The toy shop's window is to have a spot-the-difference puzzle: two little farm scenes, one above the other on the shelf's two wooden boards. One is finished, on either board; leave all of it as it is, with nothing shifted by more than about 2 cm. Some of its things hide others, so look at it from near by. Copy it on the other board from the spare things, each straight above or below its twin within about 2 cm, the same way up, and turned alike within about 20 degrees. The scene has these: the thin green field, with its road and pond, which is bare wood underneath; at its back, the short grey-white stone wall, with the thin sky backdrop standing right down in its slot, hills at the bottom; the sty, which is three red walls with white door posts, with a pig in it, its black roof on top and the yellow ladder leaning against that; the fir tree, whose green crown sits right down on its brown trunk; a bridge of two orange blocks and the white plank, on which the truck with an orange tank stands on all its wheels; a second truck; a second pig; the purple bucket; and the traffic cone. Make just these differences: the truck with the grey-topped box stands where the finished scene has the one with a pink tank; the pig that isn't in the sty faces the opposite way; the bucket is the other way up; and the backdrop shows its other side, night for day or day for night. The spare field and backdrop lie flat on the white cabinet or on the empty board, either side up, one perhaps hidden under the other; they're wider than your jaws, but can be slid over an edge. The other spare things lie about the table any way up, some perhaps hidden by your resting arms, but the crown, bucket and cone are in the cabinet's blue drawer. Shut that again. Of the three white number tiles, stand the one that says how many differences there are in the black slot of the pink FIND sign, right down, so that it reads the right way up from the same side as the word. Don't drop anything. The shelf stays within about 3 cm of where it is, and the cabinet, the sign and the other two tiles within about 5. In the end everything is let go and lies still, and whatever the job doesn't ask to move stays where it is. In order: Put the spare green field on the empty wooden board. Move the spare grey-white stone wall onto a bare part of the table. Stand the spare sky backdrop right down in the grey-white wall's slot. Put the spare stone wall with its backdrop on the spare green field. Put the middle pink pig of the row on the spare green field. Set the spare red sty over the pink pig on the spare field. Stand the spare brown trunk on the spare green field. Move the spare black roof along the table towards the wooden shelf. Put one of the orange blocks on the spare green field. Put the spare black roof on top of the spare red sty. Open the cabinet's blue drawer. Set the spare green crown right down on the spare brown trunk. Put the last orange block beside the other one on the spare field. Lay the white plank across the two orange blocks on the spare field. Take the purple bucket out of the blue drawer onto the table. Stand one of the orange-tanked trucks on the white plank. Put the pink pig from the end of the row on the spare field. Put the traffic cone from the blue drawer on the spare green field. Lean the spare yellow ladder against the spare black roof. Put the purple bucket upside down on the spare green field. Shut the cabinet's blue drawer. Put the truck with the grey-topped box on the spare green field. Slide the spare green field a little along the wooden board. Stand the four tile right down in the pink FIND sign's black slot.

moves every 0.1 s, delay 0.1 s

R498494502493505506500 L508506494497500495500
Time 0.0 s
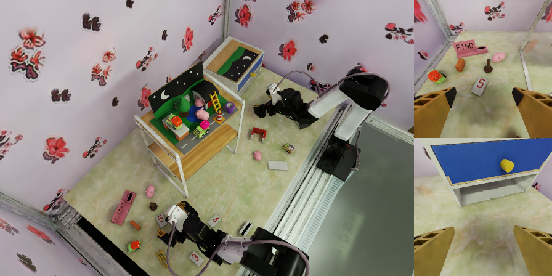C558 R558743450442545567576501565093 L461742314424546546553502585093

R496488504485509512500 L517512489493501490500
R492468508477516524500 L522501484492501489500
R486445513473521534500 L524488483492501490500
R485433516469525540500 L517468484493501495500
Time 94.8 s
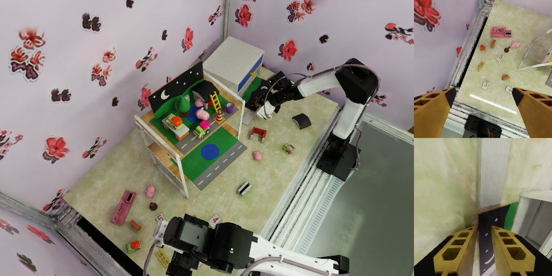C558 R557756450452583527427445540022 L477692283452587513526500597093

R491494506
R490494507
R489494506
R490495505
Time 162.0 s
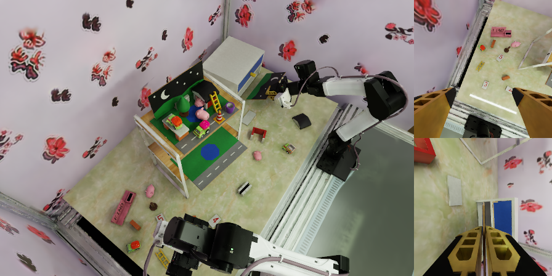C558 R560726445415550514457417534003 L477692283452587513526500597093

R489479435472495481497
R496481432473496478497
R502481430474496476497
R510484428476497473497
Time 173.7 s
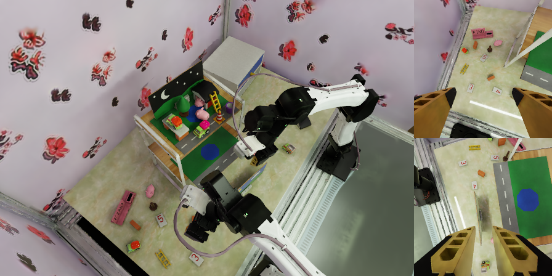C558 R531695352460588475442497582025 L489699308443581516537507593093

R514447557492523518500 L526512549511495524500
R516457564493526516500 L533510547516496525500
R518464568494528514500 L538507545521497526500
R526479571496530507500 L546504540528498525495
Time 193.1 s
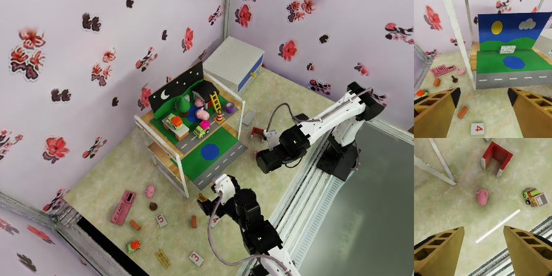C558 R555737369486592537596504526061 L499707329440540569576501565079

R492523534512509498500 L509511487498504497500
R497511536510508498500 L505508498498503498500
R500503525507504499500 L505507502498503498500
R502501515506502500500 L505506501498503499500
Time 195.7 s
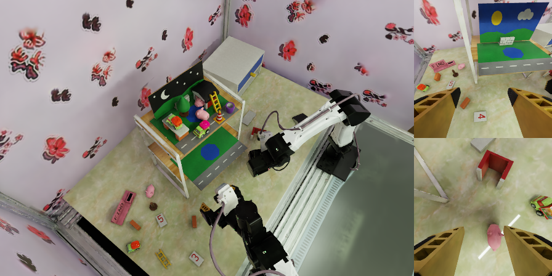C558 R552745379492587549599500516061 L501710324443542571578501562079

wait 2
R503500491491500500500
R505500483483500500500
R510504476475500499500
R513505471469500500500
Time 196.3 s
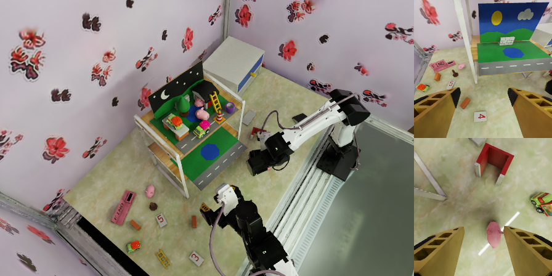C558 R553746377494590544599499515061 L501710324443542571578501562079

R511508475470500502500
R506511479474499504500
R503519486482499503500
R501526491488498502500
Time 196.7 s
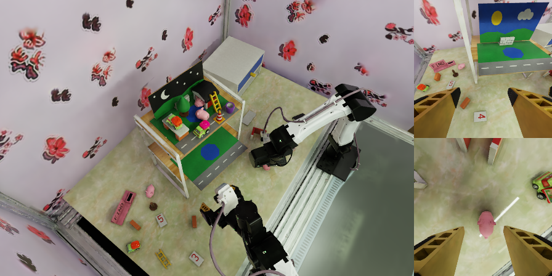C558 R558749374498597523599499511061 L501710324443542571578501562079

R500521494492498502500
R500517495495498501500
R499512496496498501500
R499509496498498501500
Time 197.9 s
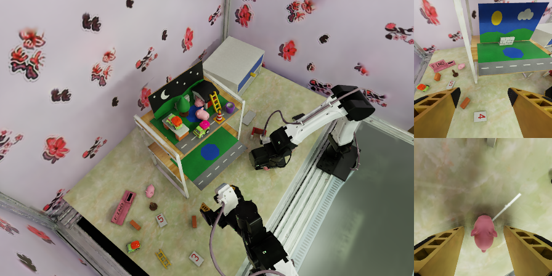C558 R558756373498598517599500513061 L501710324443542571578501562079

hold
hold
hold
R501500500500500500460
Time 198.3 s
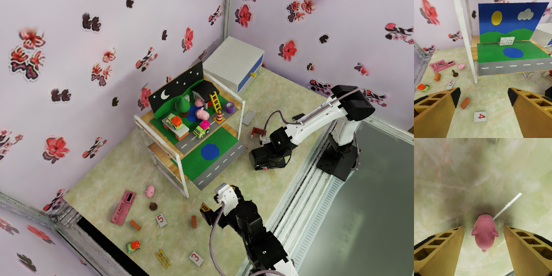C558 R558756373497599517599501513061 L501710324443542571578501562079

R500500500500500500460
R500499500500501500471
R500499500500501500492
R500499500500500500493
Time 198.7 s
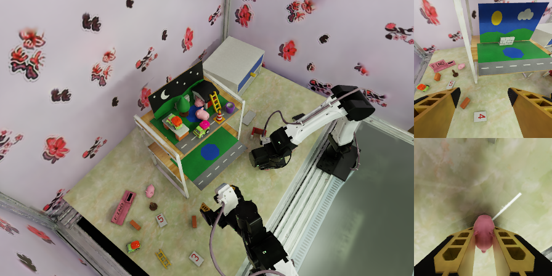C558 R558756373498599517599500513021 L501710324443542571578501562079

R500499500500500500494
R500499500500500500494
R505492502500496498504
R510485503501491496500
R502482500499478500500
R492478496497468504500
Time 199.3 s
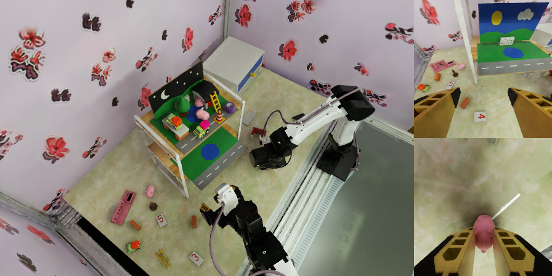C558 R559756373499599517598498518021 L501710324443542571578501562079

R487478496497458506500
R487482498498453506500
R488487500500450506500
R488490501500449506500
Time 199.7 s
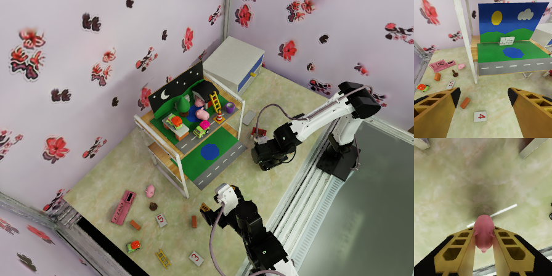C558 R558752372492599512585501553021 L501710324443542571578501562079

R487492501500449507500
R486494501500450507500
R486496501500459508500
R486496501500468508500
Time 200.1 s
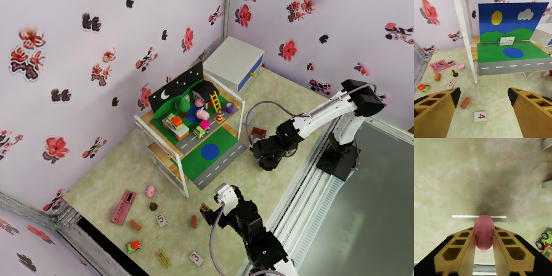C558 R557753373488599507552500585021 L501710324443542571578501562079

R488501501499479506500
R490505501499487505500
R491504500499492504500
R493504500499495503500
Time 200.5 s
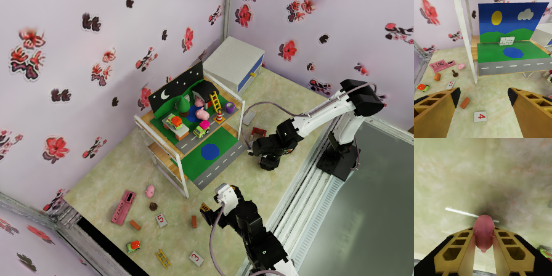C558 R557755374486599505533500594021 L501710324443542571578501562079

R493502501500498503500
R493502503501499503500
R494501503
R494501502
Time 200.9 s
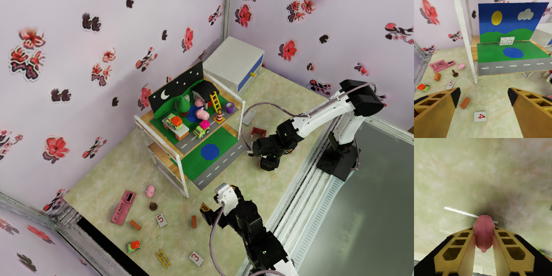C558 R557756374486599504531500595021 L501710324443542571578501562079

R494501502
R494501502
R494501502
R495500502
R496500501
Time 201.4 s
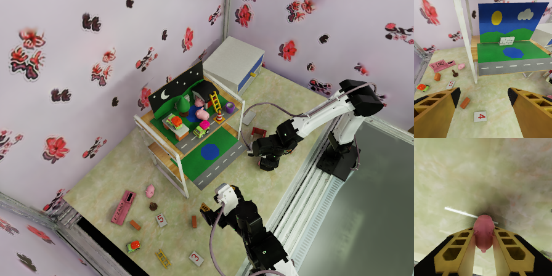C558 R556756374485599504530501595021 L501710324443542571578501562079

R497500501
hold
hold
hold
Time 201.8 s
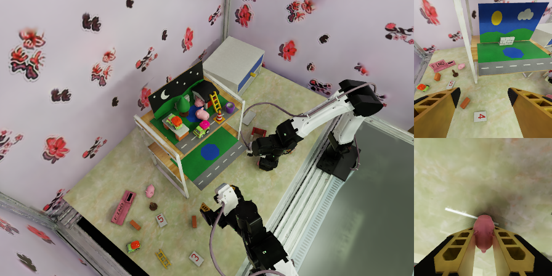C558 R555756374483599504530501595021 L501710324443542571578501562079

hold
R500500501500500500529
R500500501500500500529
R500500501500500500518
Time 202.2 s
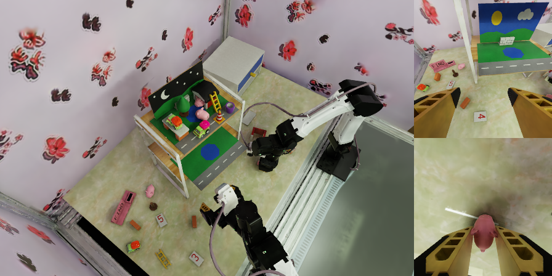C558 R555756375483599504530501595040 L501710324443542571578501562079

R501500500
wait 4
R501488496 L511499511503509502500
R502476493 L522497522507518504500
R505468493499500500500 L540510529507531505500
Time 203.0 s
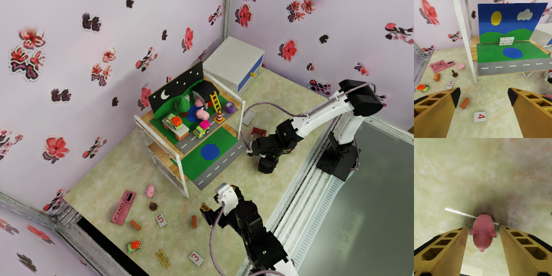C558 R556756375484599504530501595049 L502710325445541572579500561079

R505461495 L554522532506541506500
R505458498 L562530532505545506500
R506460501499500501500 L567530533506547506500
R505462510499498501500 L563520535508542506500
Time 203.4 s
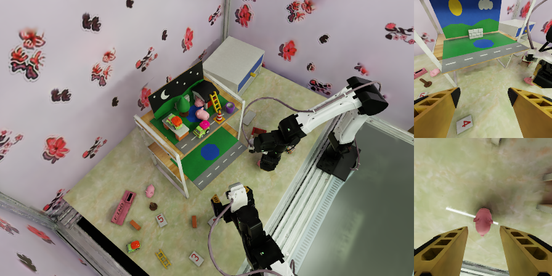C558 R556748375483598504530501595049 L516719332472538588595500530079

R504464517499496501500 L556515535508537505500
R501465532500496503500 L543496542511528505500
R499466541499495505500 L533481549514521505500
R495476551500495508492 L529480552515516504500
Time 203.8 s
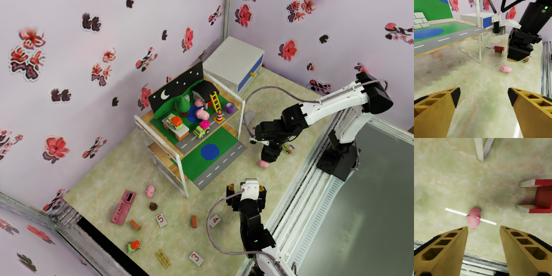C558 R556741383482598505530500595049 L531730343503540592600499497079

R491485557501494510492 L527480555515513503500
R492499557501495508493 L528485553515511503500
R494511555501495505500 L529495551513510501500
R496509540500497504500 L530506545510508501500
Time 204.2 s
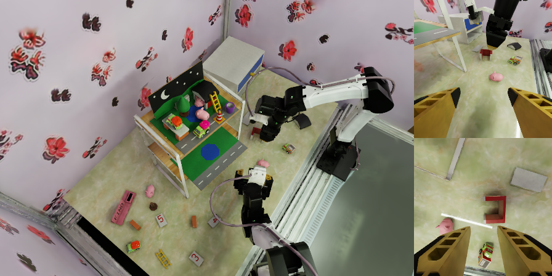C558 R556739404478597509533499594040 L541734357518537591598501481079

R496505528499498503500 L530514541508507500500
R496504510498497503500 L524517526504505500500
R495505501498497503500 L517519515500503499500
R495505496497497502500 L507511505500501499500
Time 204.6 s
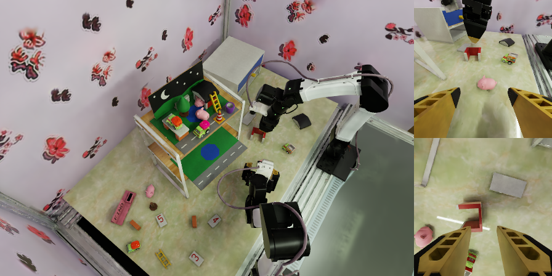C558 R557742415477597511534497594040 L551743366527538589596501471079

R495504495497498502500 L502506501499500499500
R494501495497498503500
R494500495497499503500
R495499495497499502500
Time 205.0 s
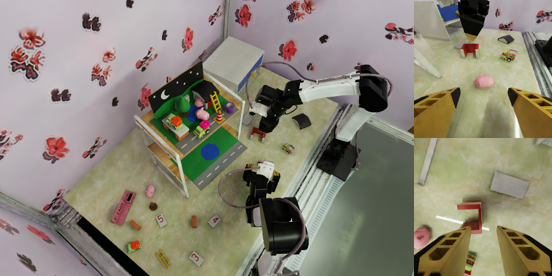C558 R557743415477597511533497594040 L552746366528539588595500470079

R495499495497499502500
R496499496497499502500
R496499497
R497499499
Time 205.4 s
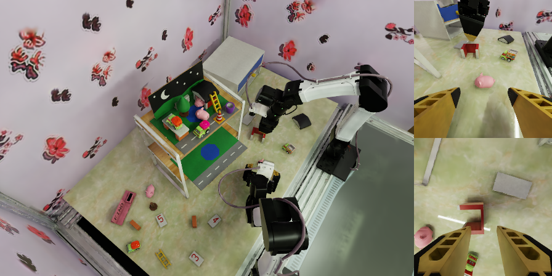C558 R556743414476597509532500595040 L552746366528539588595500470079

R498499500
hold
hold
hold
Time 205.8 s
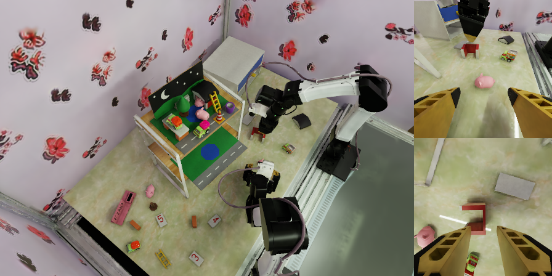C558 R556743413476597507532501595040 L552746366528538588595499470079

R499498501
hold
hold
R499498501
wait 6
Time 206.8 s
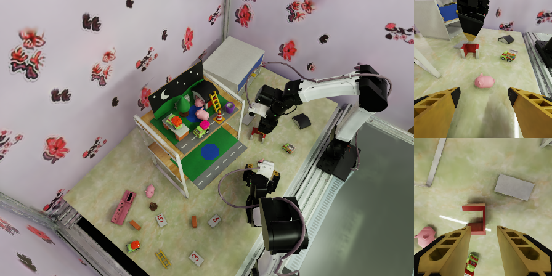C558 R556743413475597507532501595040 L552746366528539588596499470079

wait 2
L501501505502500501500
L501502510
L504508517
L505512522
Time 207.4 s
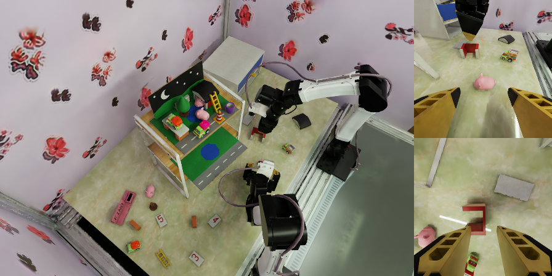C558 R555743413475597507532501595040 L553747368528538588595500470079

L507516522
L507517520
L504511514
L503506510501499500500
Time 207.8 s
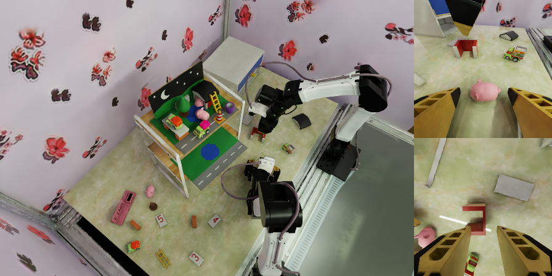C558 R555743414475597507532501595040 L555753375528539588595500469079

L500500505
L499499503
hold
hold
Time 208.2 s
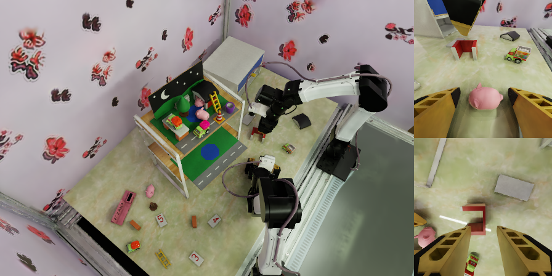C558 R555743414475597507532501595040 L556754377528538588595501470079

hold
L499501499499500499460
L499501499499500499460
L499501499500500500478
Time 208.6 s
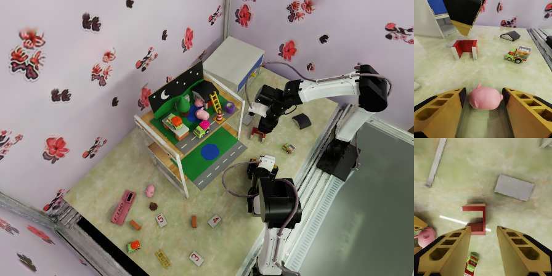C558 R555743414475597507532501595040 L556754377528538588595501470052

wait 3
L499499498498500500507
L500498497495500501500
L500492497496500501500
L500485497497500501500
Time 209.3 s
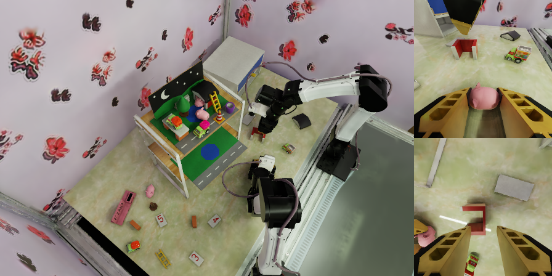C558 R555743414475597507532501595040 L556754376528539588595500470042

L500482499
L500482500501500500500
L500488500
L500493501501500500500
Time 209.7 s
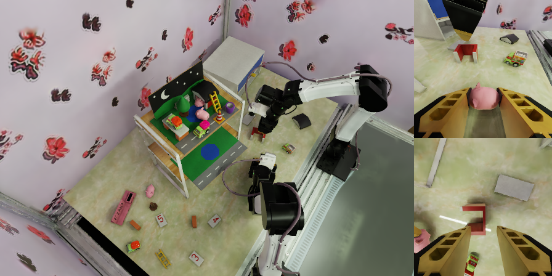C558 R555743414475597507532501595040 L556750376528539588595500470042

L500493501
L500493501
L500493501
L499493501
L500493501
L500493501
L500494501
L500496500
hold
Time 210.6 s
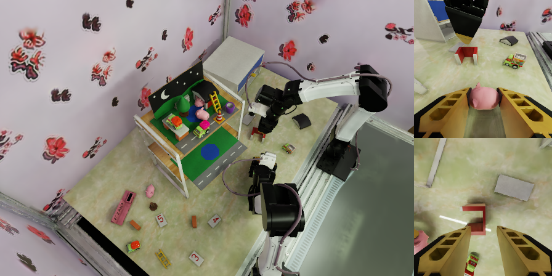C558 R555743414475597507532501595040 L556749377528538588595501470042

hold
hold
hold
hold
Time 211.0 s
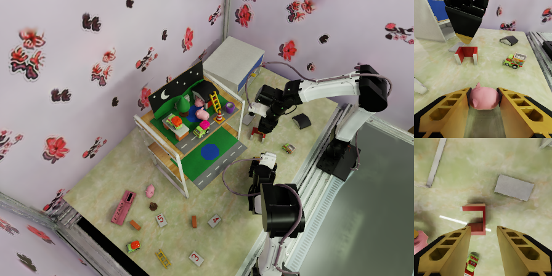C558 R555743414475597507532501595040 L556749377528538588595500470042

hold
L496501489498501500500
L493502477494502499500
L490491466494501499500
L488483458494501499500
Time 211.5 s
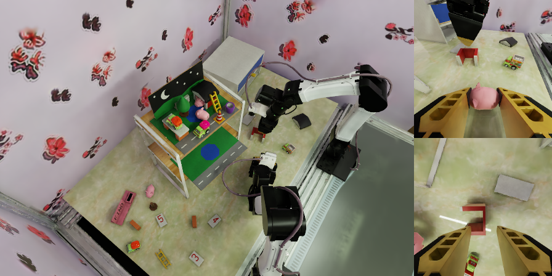C558 R555743414475597507532501595040 L555746375527538588596500470042

L488480459493497500500
L487482461490494501500
L492481474488491503500
L493480485486488505500
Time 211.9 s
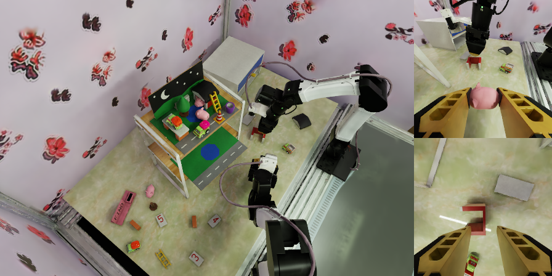C558 R555743414475597507532501595040 L551730366524535590596501474042

L489480495484480506500
L486475501485474507500
L470476504487464506500
L456479505490456504500
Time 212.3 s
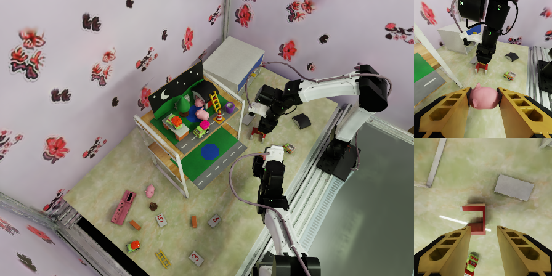C558 R555743414475597507532501595040 L550715366508541591599504490042

L438478503497449501500
L427476502503446499500
L423481503509447497500
L423483505514450495500
